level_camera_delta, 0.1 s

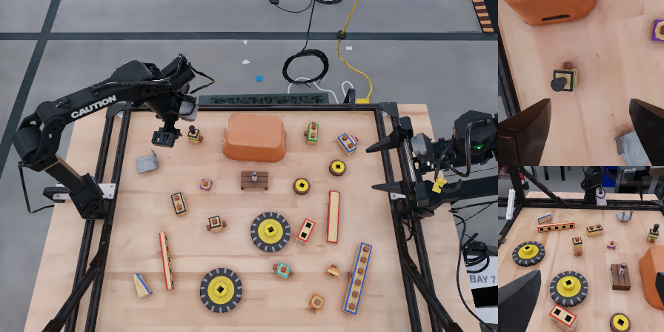R 257 672 293, -91 43 -1, -1 0 100, 80. L -198 833 497, 19 98 12, -20 15 -97, 54. Camera 1021, -1 91 41, 100 1 0

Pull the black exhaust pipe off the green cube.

R500500500500500500500 L513544540491504518499
